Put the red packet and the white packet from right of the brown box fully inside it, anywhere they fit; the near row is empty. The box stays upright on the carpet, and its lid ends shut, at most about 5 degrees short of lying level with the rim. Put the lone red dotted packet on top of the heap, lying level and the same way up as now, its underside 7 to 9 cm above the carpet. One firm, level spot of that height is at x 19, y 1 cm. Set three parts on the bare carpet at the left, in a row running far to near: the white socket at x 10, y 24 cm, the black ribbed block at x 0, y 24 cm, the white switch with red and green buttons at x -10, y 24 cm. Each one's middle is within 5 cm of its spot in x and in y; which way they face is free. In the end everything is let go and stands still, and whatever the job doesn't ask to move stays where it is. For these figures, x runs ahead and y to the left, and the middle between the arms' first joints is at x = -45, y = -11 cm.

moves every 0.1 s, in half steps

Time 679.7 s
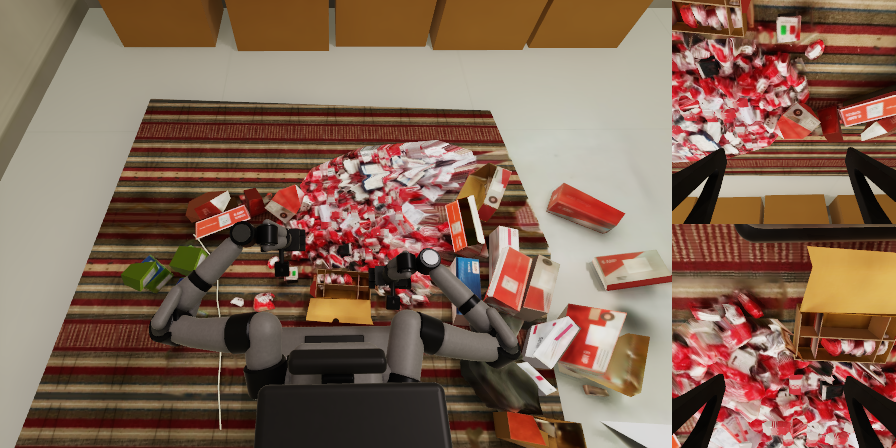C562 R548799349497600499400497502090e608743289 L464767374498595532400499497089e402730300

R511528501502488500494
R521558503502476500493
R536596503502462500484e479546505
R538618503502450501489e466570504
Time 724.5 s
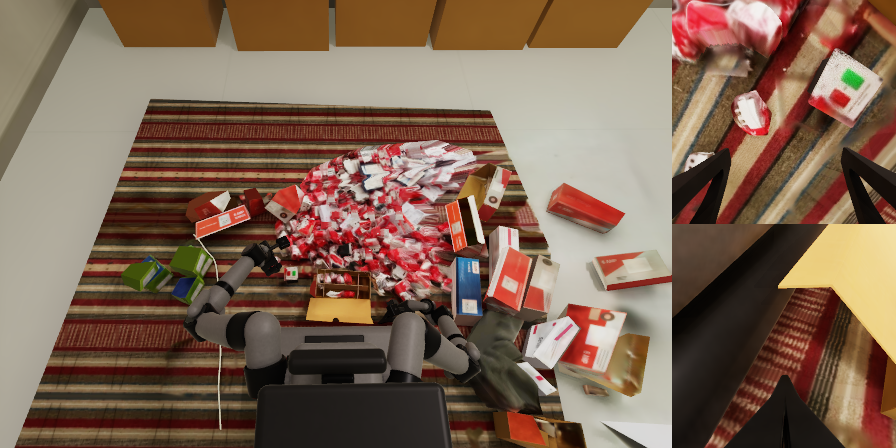C562 R545852329419548466462501593000e593771283 L444840386519598509549499413083e415749308

L571486480490564527500
L574494481493564529500
L566504483495550522500
L557508488498536515500
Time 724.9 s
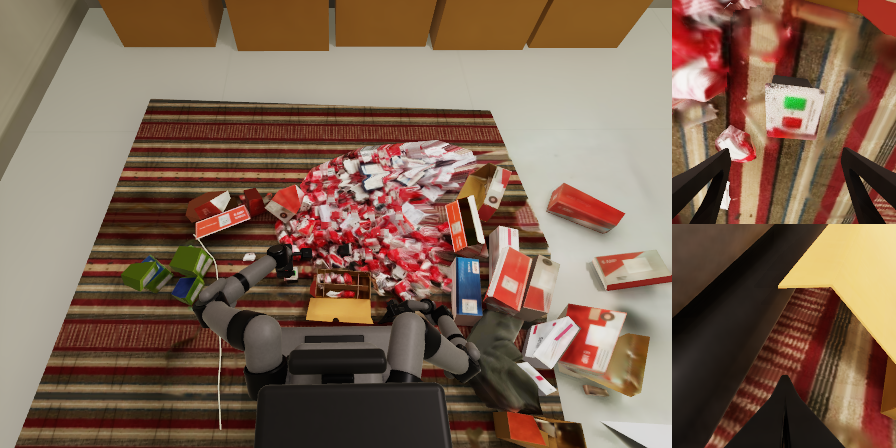C562 R545852329419548466462501593000e593771283 L458840382503600500512499401083e421745315

L528506495500518508500
L507504496500506502500
hold
hold
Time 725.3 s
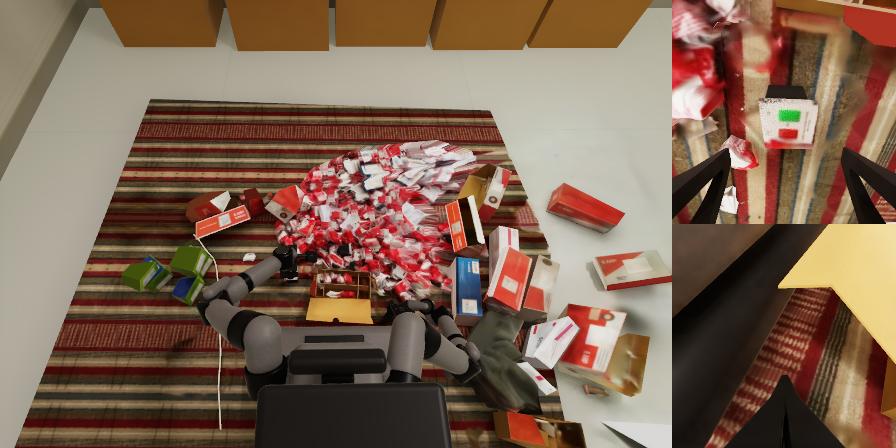C562 R545852329419548466462501593000e593771283 L460841381501600499508499400083e422745316

hold
hold
hold
hold
hold
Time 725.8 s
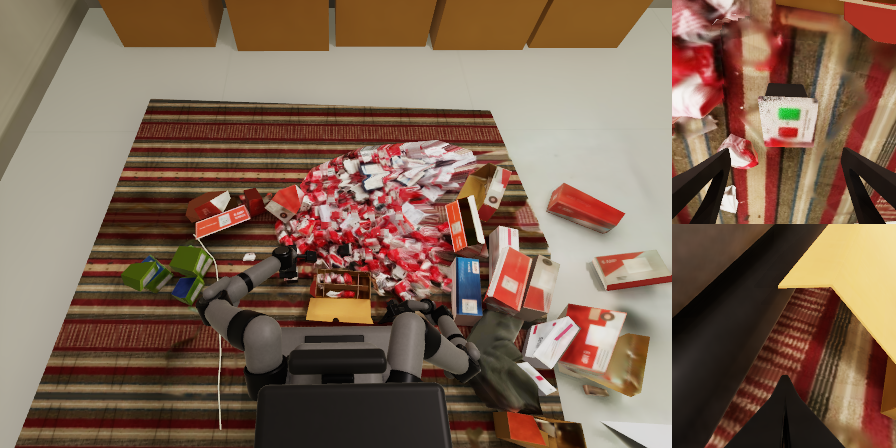C562 R545852329419548466462501593000e593771283 L460841381500600499507499400083e422746316

hold
L500516498
L498530499500496500500
L493550498500492500500
L498566492498492500500
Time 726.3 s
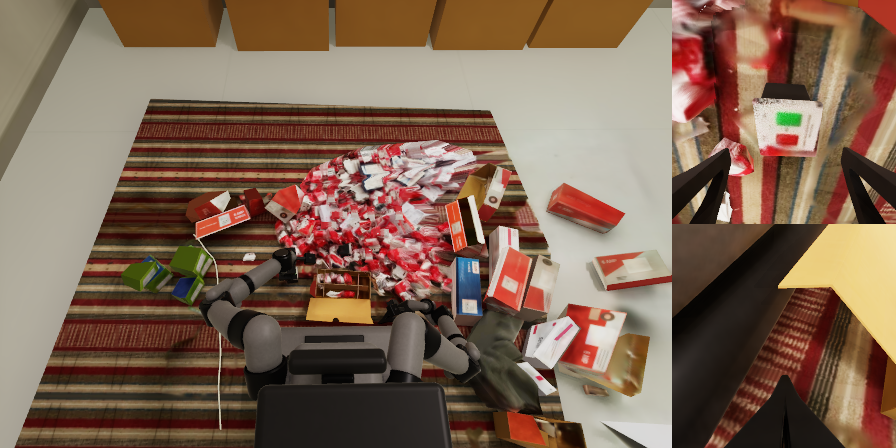C562 R545852329419548466462501593000e593771283 L458847380499600499510499400083e424749316

L501558496
L506546499500496498500
L507534504
L503530503
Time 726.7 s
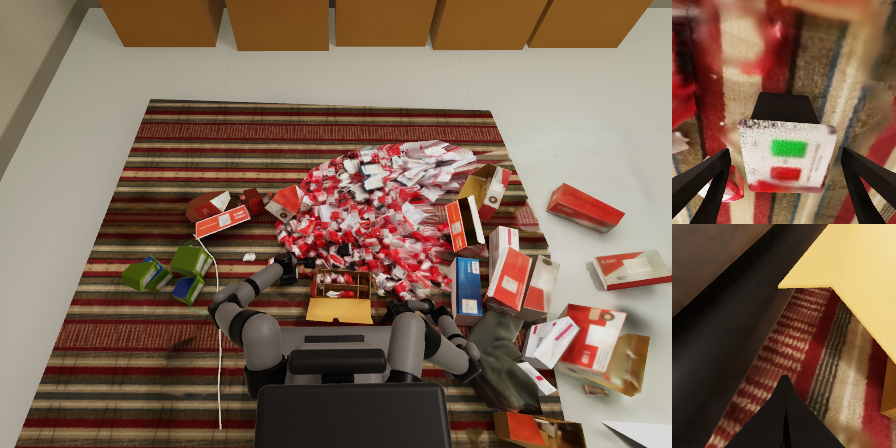C562 R545852329419548466462501593000e593771283 L458856380500600499512499401083e428754316

L504524501
L504518501
L503508505502500500460
L503502503502500500460
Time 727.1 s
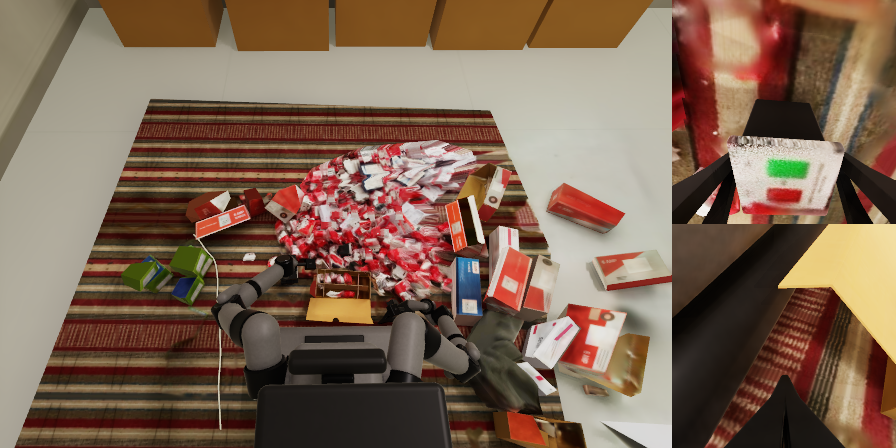C562 R545852329419548466462501593000e593771283 L458859380500600499512499401059e429756316

L503500503502500500460
L502500501500498500460
L502502501500498500460
L502500501500500500460
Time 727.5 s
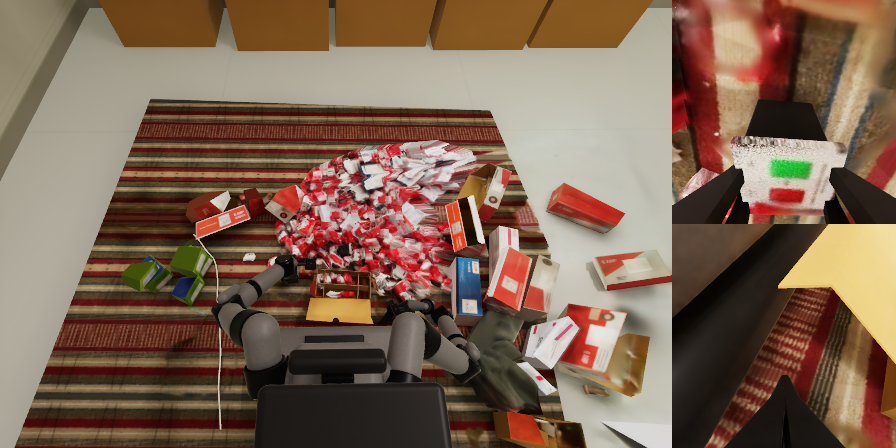C562 R545852329419548466462501593000e593771283 L459859380500600499512499401044e429756316

L502500501500500500460
L498486500
L500470500
L500446500
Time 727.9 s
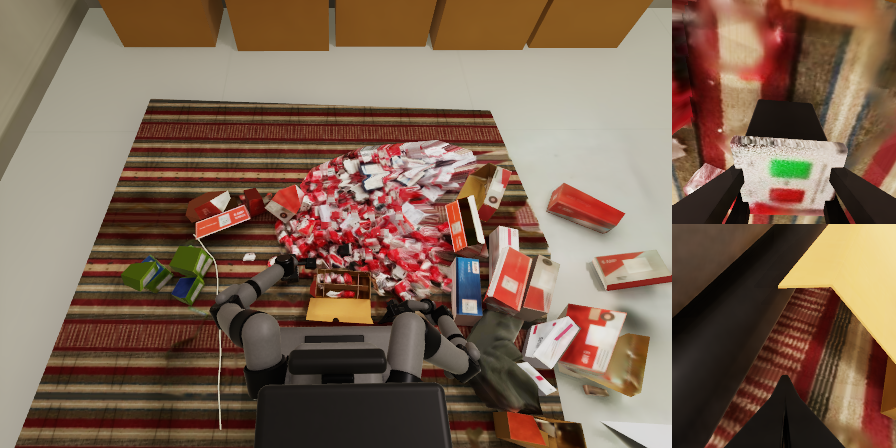C562 R545852329419548466462501593000e593771283 L459856380500600499512499401044e428755316

L497428503
L495434505
L493450504
L495476497
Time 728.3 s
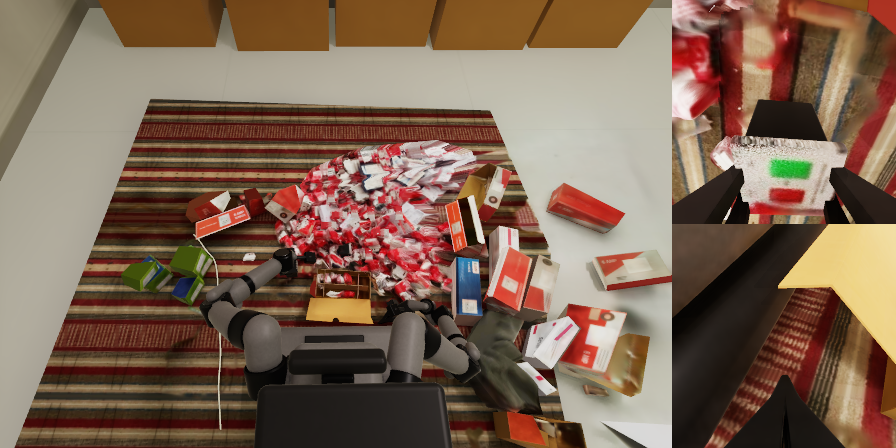C562 R545852329419548466462501593000e593771283 L459845381500600500512501401044e424749316

L499492494
L499500494
L501498496
L501498496
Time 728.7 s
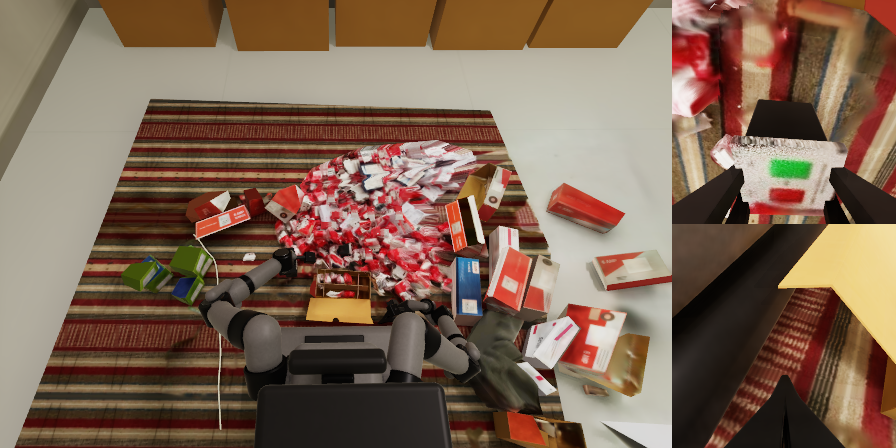C562 R545852329419548466462501593000e593771283 L458845381500600500512500401044e423748315

L501498496
hold
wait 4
L474500486500490500490
L449500469500480500490
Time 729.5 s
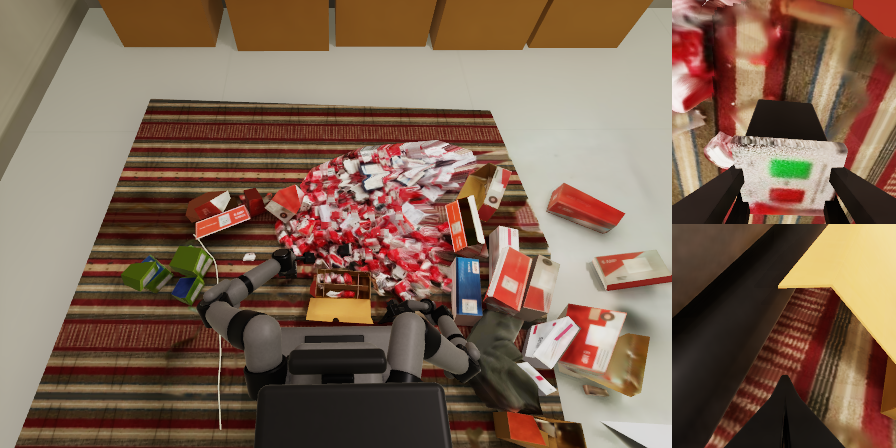C562 R545852329419548466462501593000e593771283 L457844379500600499516499401044e421747314

L408504453500466502490
L385508438500458500490
L374506433500454502490
L373506431499454502490
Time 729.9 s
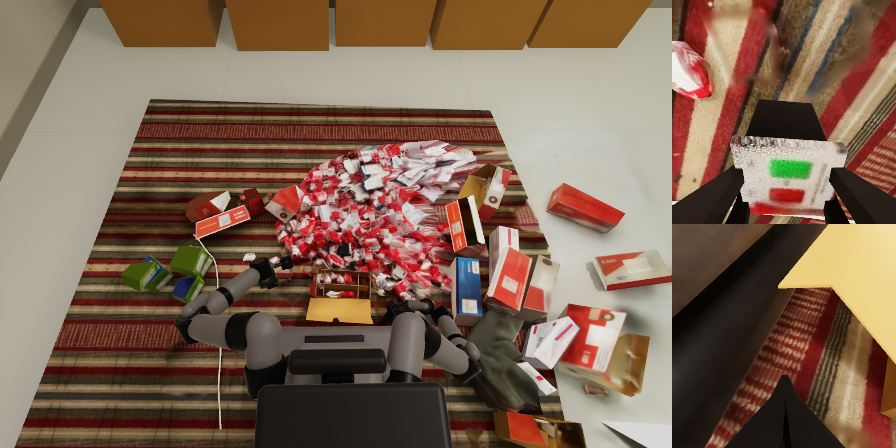C562 R545852329419548466462501593000e593771283 L436844367501600499543499410044e410745303

L382510431499458502490
L384514432500458502490
L415540449499470502490
L446566466499482502490
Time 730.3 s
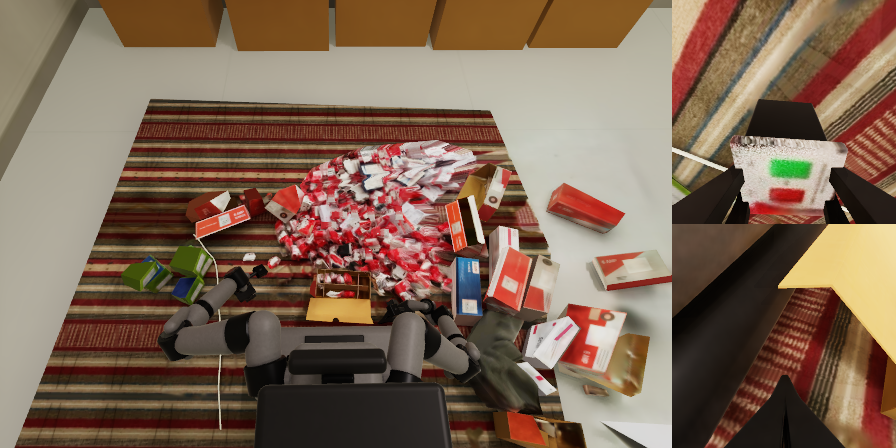C562 R545852329419548466462501593000e593771283 L417848356500600498564499423044e404743294

L486570487502494500490
L499560496
L503538505
L500522510
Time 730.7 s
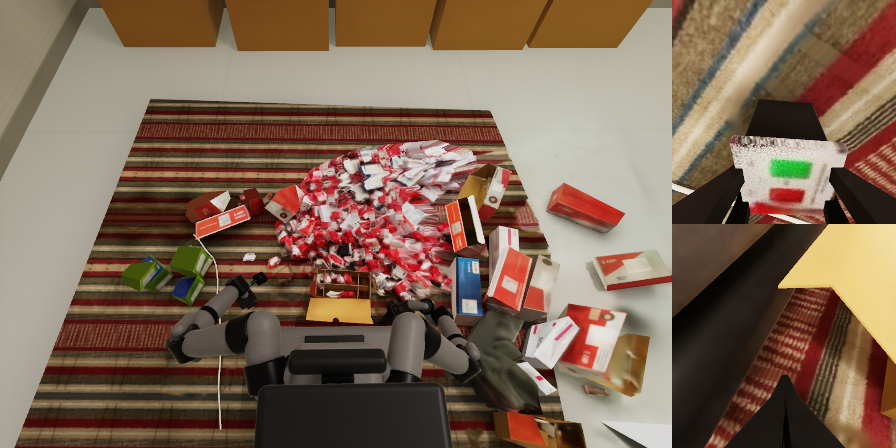C562 R545852329419548466462501593000e593771283 L416859353501600498565498424044e406750293

L497508511502500501532
L495504505502500501532
L495502503502500500528
L497502503500500500509
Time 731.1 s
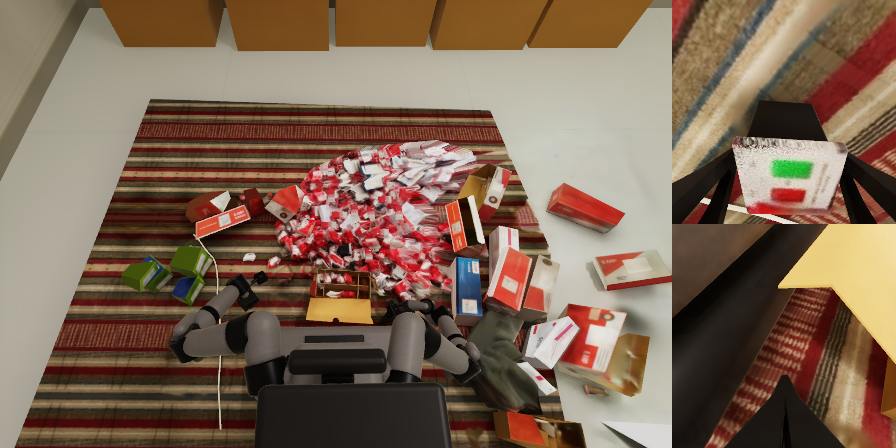C562 R545852329419548466462501593000e593771283 L417859355501600499565498424073e407751294

L497500505
L494502501
hold
L497502503
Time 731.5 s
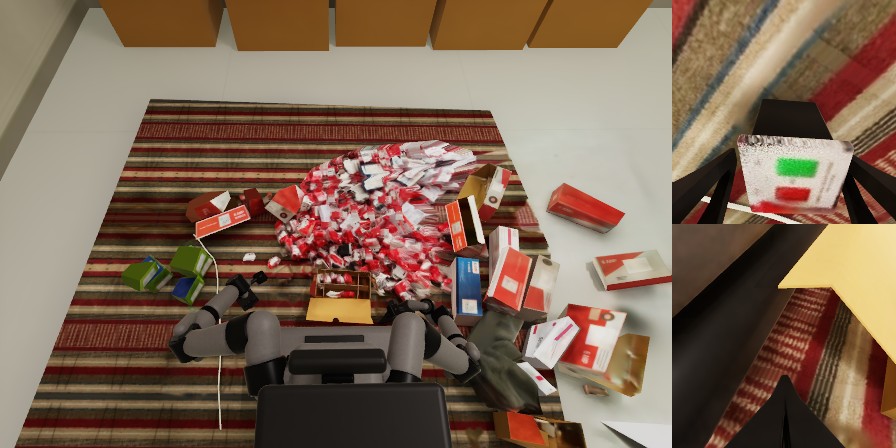C562 R545852329419548466462501593000e593771283 L416859355500600499565499424074e407751294

hold
hold
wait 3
L500482500
L500464500
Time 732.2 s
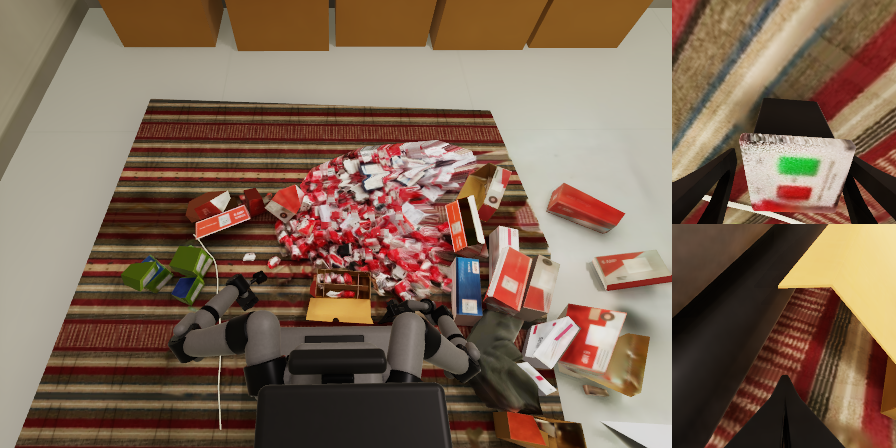C562 R545852329419548466462501593000e593771283 L416858355500600499565499424074e406750294

L500432500
L498412500
L506390509504502501500
L517384510504502499500
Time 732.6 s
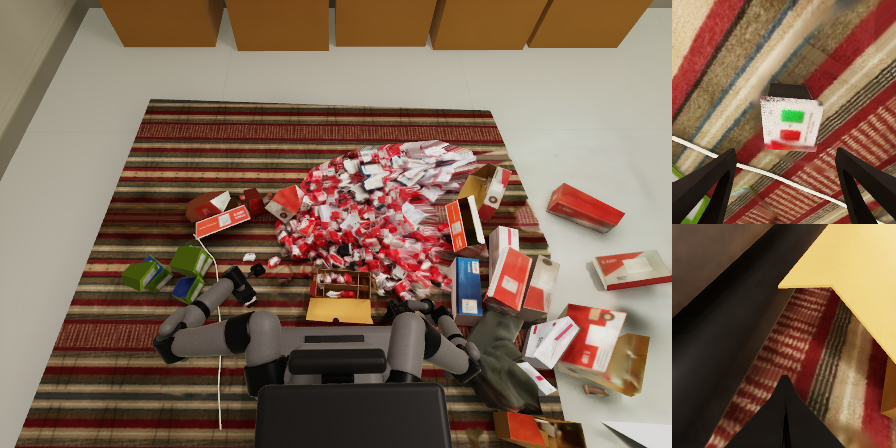C562 R545852329419548466462501593000e593771283 L418840356501600500565499424074e402740292

L561422530511508495500
L593464551517512494500
L625496555519516487500
L632500558519518487500
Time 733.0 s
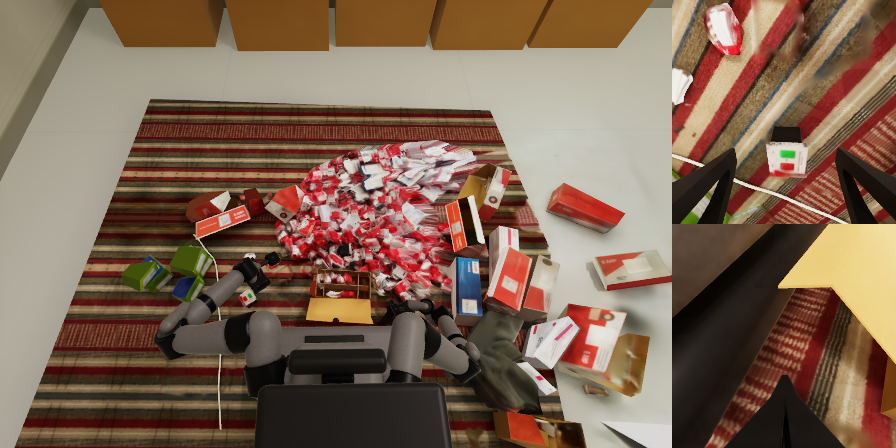C562 R545852329419548466462501593000e593771283 L435831367507599512559506419074e404740295

L626502557519518487500
L630502556517518485500
L626500559519516485496
L625500561519516487500
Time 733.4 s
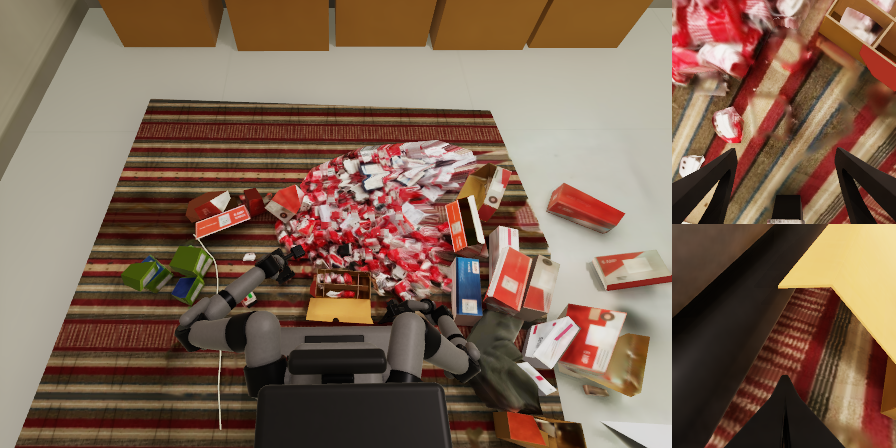C562 R545852329419548466462501593000e593771283 L459832379518596523550511414072e411751302

L627500561519518485500
L629498561519520485500
L624500558517518485500
L621504554515518486500
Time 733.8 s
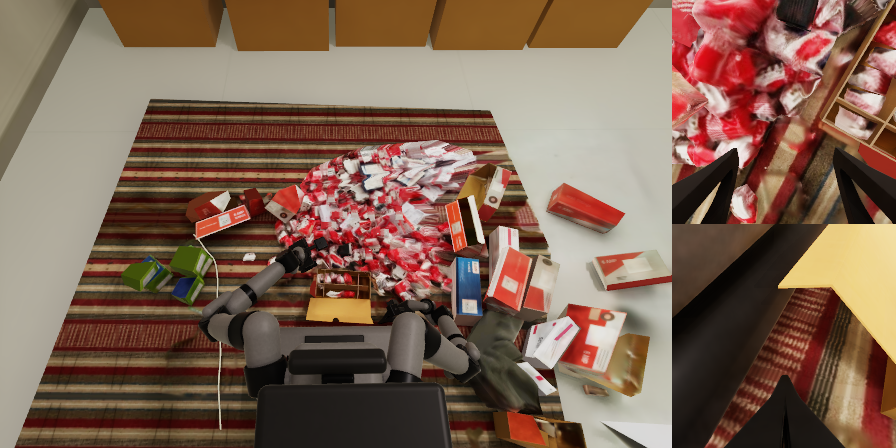C562 R545852329419548466462501593000e593771283 L482832392530590532541518411071e423759309

L615512549513516486500
L608516545511516487500
L599524539508514490500
L592530537506512492500
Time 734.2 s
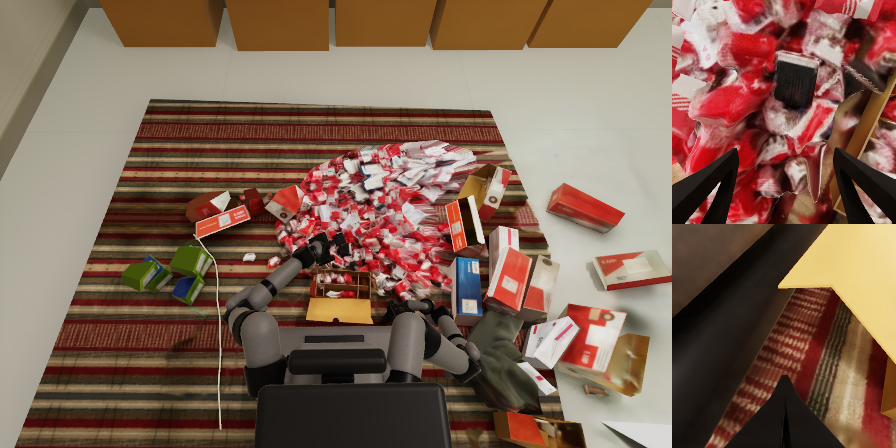C562 R545852329419548466462501593000e593771283 L501838401539585535534522409071e437765315

L576524530506508492500
L564516525506506492500
L534506514503504495500
L511504503
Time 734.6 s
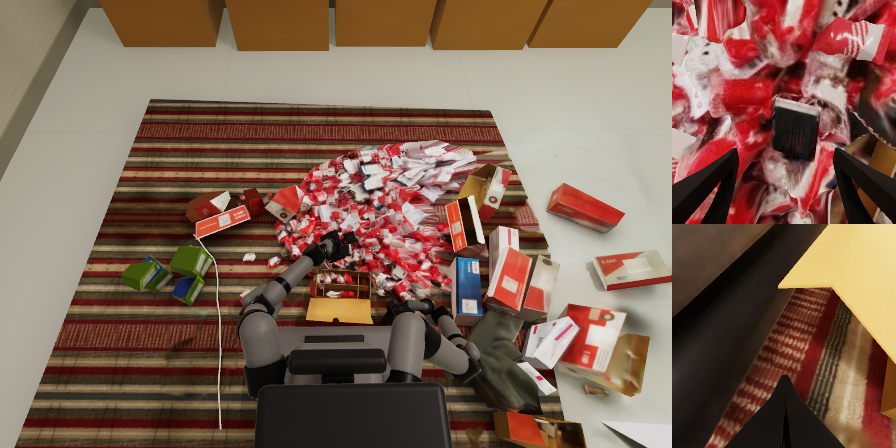C562 R545852329419548466462501593000e593771283 L511841405543583536531523408071e447766319

hold
hold
hold
L505518503500500500495
L510536506500500500495
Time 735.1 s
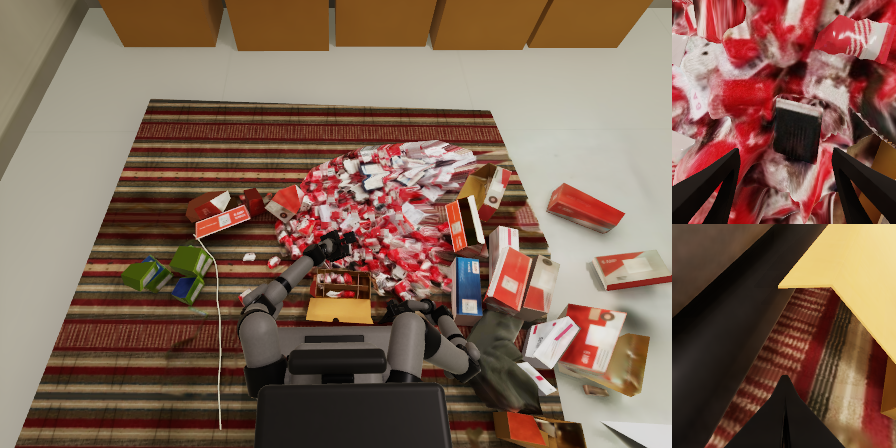C562 R545852329419548466462501593000e593771283 L511843406543583536531524408067e449767319

L518552508500500500495
L526558506
L523550502
L519534501
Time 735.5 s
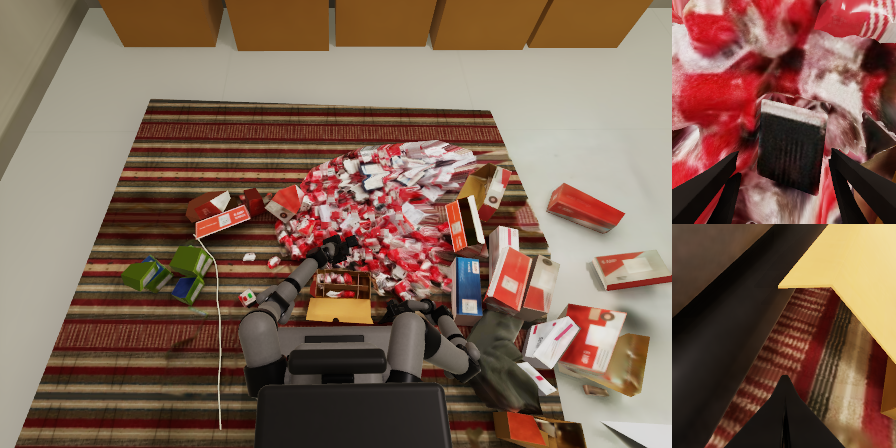C562 R545852329419548466462501593000e593771283 L513854407543583535530523407064e458767321

L513522503
L509518504
L508510500502498500460
L508502500502498500460
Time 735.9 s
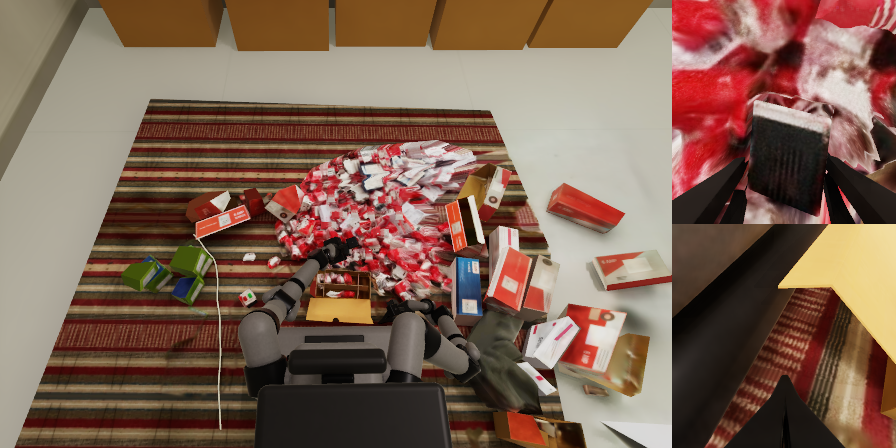C562 R545852329419548466462501593000e593771283 L514857407543583535531523408043e462767322

L504498501501500498460
L504500499500500500463
L504500499500500500464
L502500500500500500464
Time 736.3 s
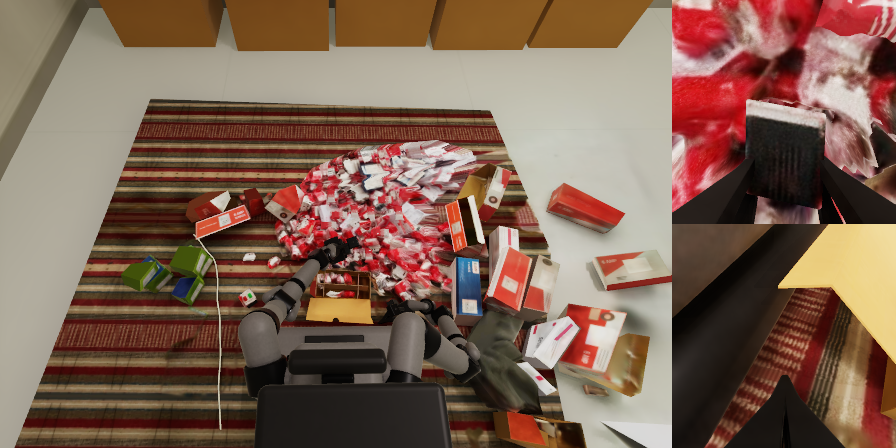C562 R545852329419548466462501593000e593771283 L515856408544583536531523408037e462767322

L502484500
L502468500
L500442502
L495426503
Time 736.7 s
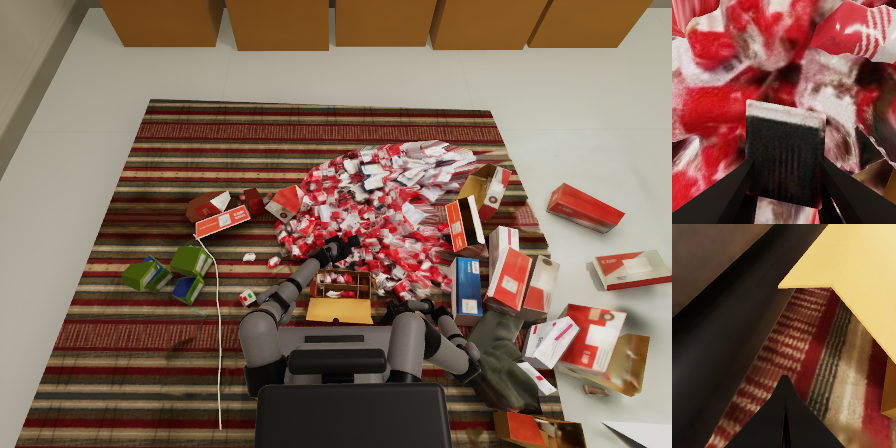C562 R545852329419548466462501593000e593771283 L516850406544583535532523408037e457767321

L491416506
L492416508
L495436503
L497452503
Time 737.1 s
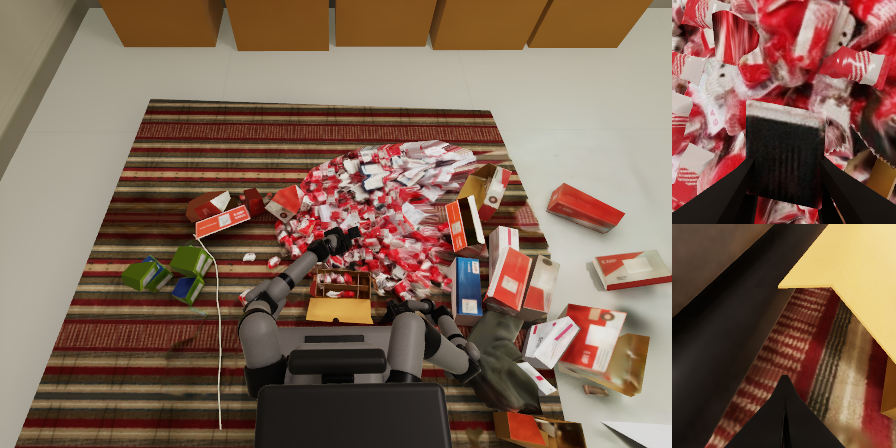C562 R545852329419548466462501593000e593771283 L515835408544582536532524408037e449765321

L498478499
L498492499
hold
hold
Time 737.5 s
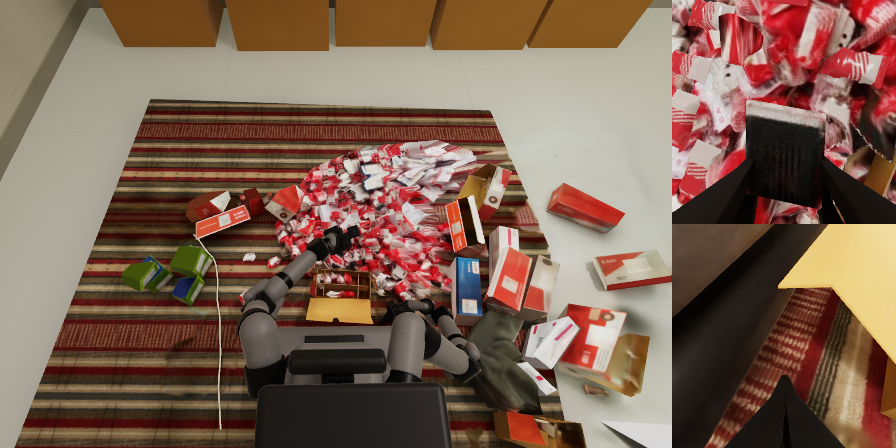C562 R545852329419548466462501593000e593771283 L514833408543583536532524408037e448764321

L503498497
L503498497
hold
hold
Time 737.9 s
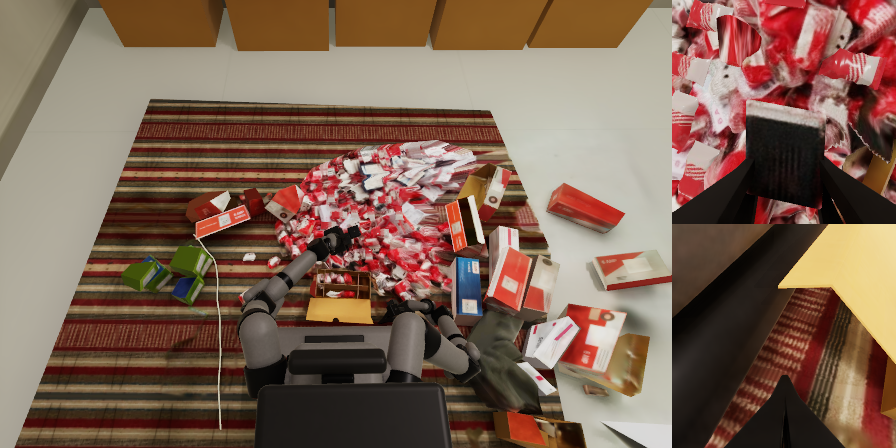C562 R545852329419548466462501593000e593771283 L515833408543583536532523408037e446764321

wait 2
L467500492
L434500484498498499490
L389506476
L370512469494496501490
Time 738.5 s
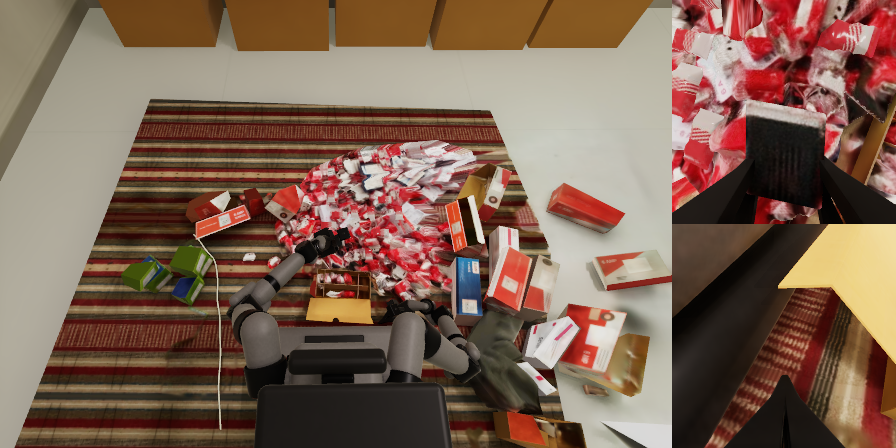C562 R545852329419548466462501593000e593771283 L502832404544583535532522408037e436762316

L360510469494496501490
L360506469496496499490
L364504468
L364508466496496501490
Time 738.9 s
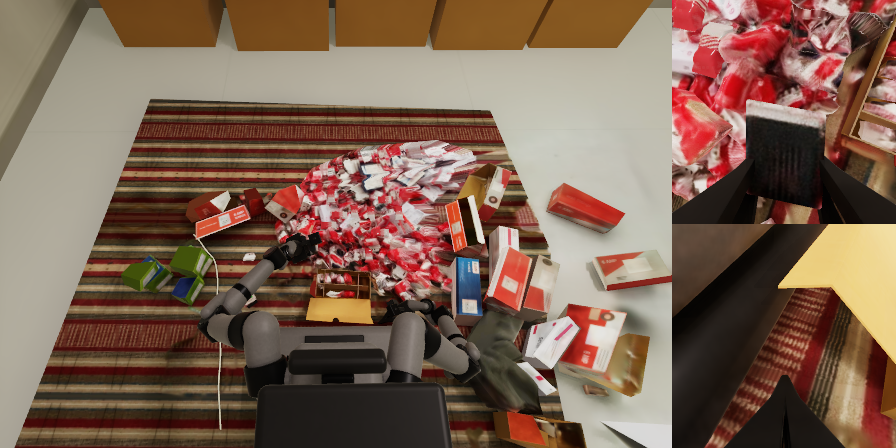C562 R545852329419548466462501593000e593771283 L476832397545583533533519408037e419757307

L364508466494494501490
L368504467496496499490
L368502467498496499490
L365506464496496501490
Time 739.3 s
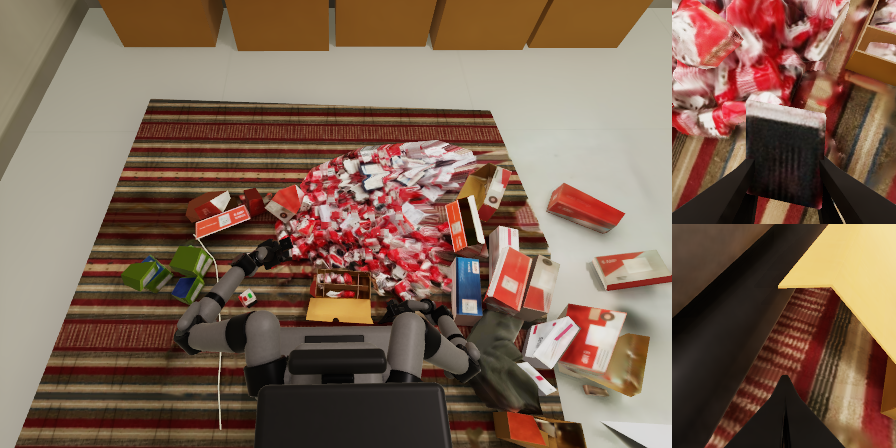C562 R545852329419548466462501593000e593771283 L451832391545583532536516408037e408750298

L367506463494496501490
L368504465496496499490
L364510466496496501490
L365516464494496501490
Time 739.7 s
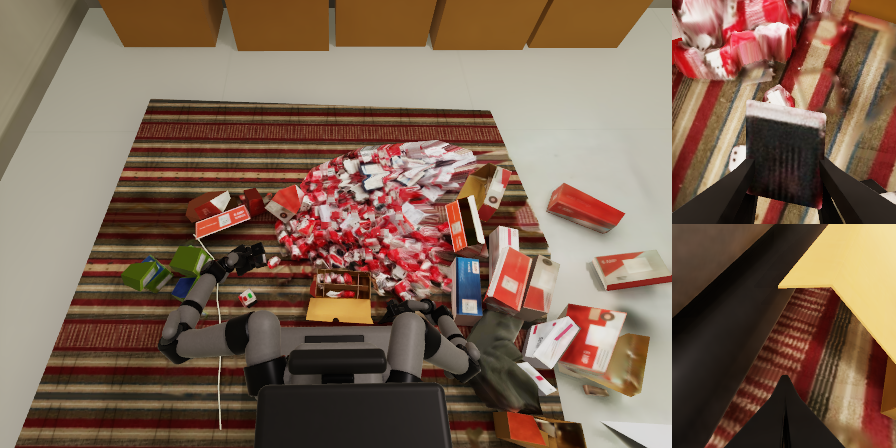C562 R545852329419548466462501593000e593771283 L426832385545584530537514408037e403746293

L405544474
L436568485
L488586493
L516588498
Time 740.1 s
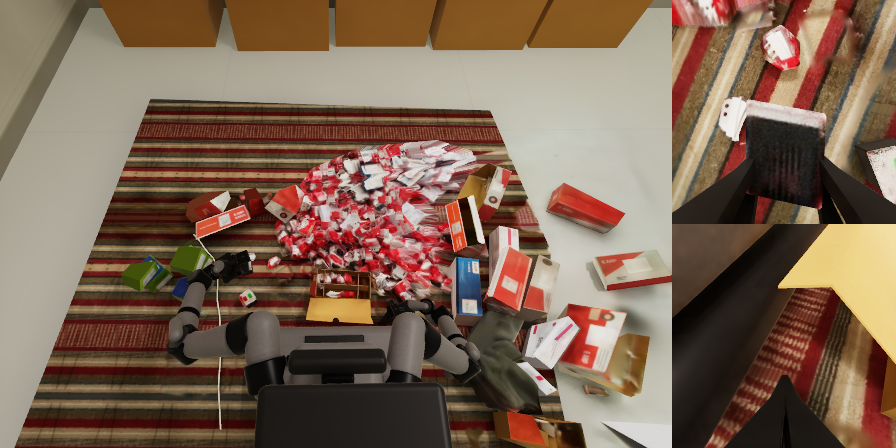C562 R545852329419548466462501593000e593771283 L414845382544585529538512408037e407753293

L518568506
L510556506
L503534505
L501520504
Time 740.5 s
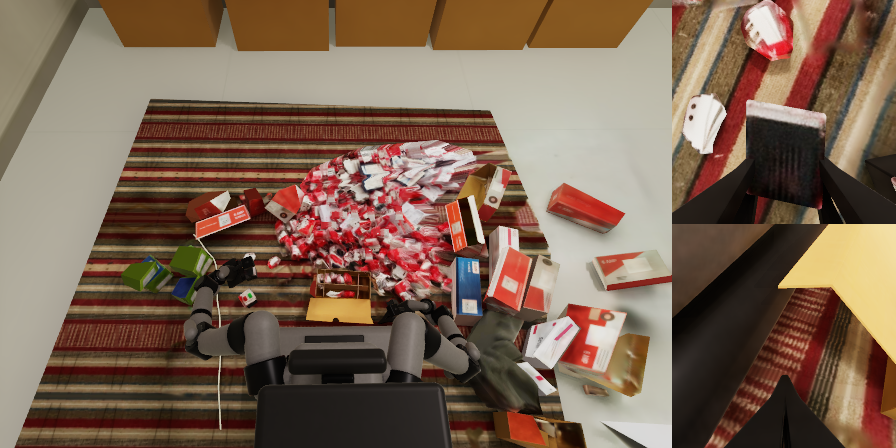C562 R545852329419548466462501593000e593771283 L416856382544585529538511408037e413761297

L503506505501500498532
L499500504501498498532
L494500501500498500528
L494500500500500502509
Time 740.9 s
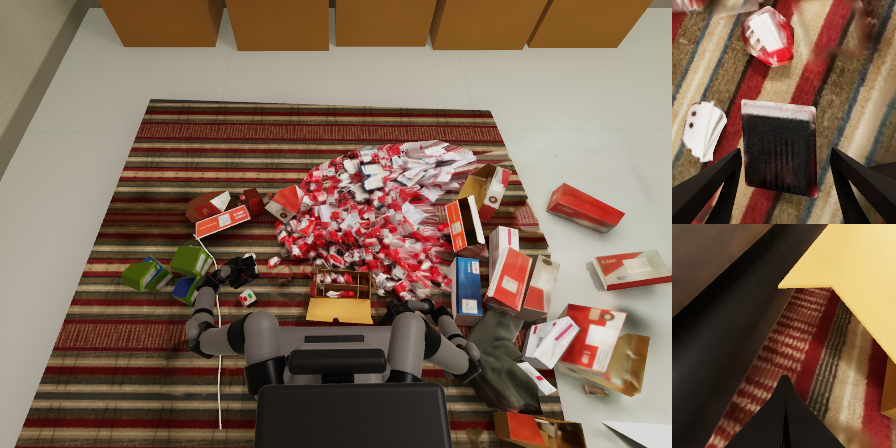C562 R545852329419548466462501593000e593771283 L416856382545584529538511408066e414762298

L494500501
L496500501
L494500501
hold
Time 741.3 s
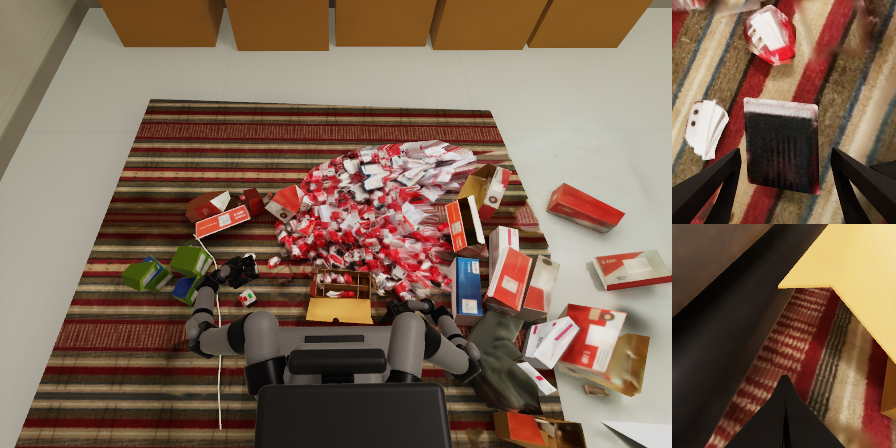C562 R545852329419548466462501593000e593771283 L416856382545584529538511408067e414762298

hold
hold
hold
L500484498
L497468497
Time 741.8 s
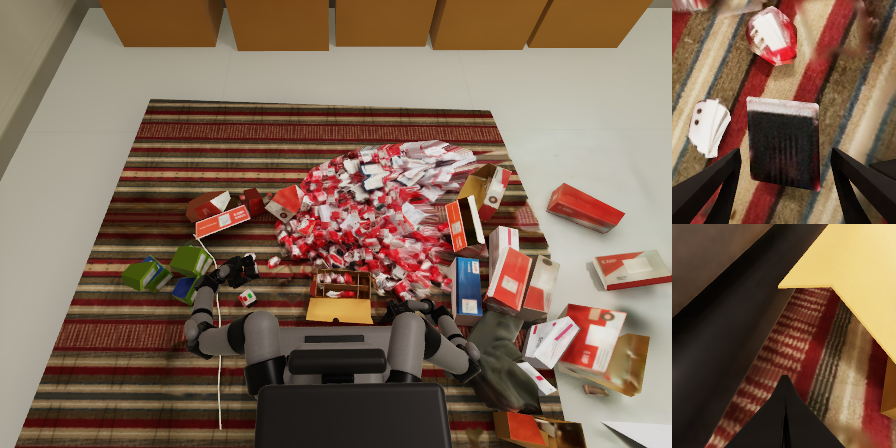C562 R545852329419548466462501593000e593771283 L416854383545584530538512408067e412760297

L490432492
L486412487
L532430488495508503494
L578460489491516504494
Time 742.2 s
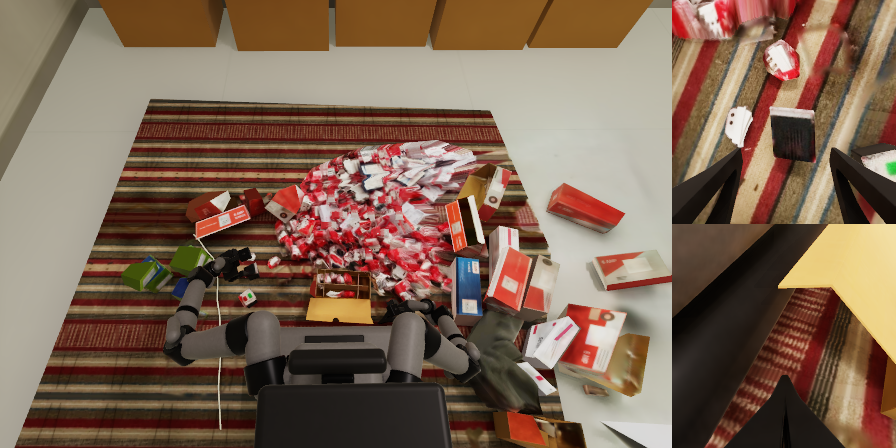C562 R545852329419548466462501593000e593771283 L418838383545585527535511407063e405750292

L628490491492522502490
L629500496493522504494
L626502501493520504490
L633498506492522502493
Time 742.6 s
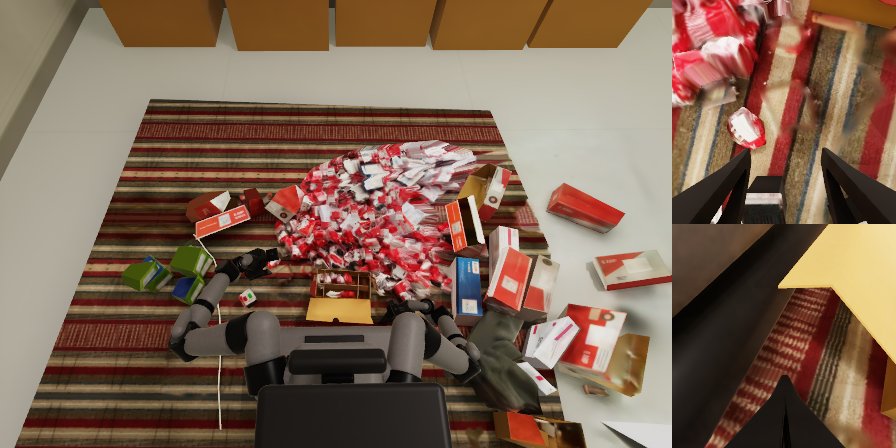C562 R545852329419548466462501593000e593771283 L443839382545588516521507403050e407752296

L635498505492524502490
L635500503493522504494
L637498505495522503490
L637496505494524501493
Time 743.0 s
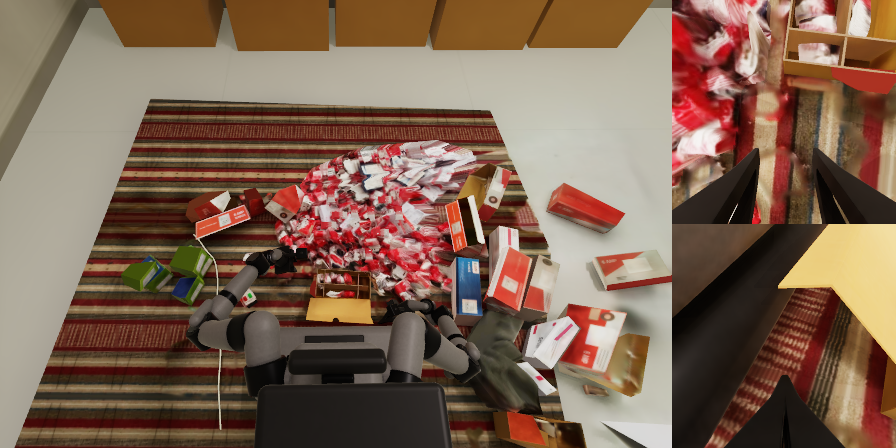C562 R545852329419548466462501593000e593771283 L469839383544590504505502400037e416757304

L631502504494520501492
L618510503495516503495
L607522500497512503500
L599530500498508500500
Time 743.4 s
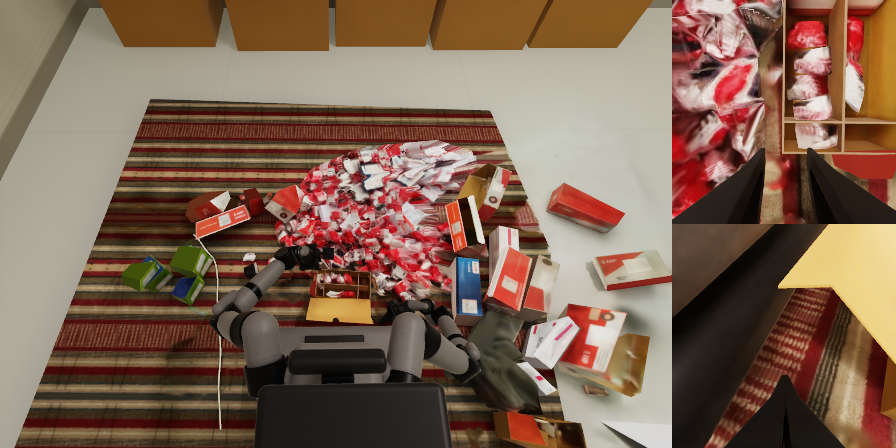C562 R545852329419548466462501593000e593771283 L491842384543590498495500400031e428762312

L576530498
L559528496
L532516496
L511510493
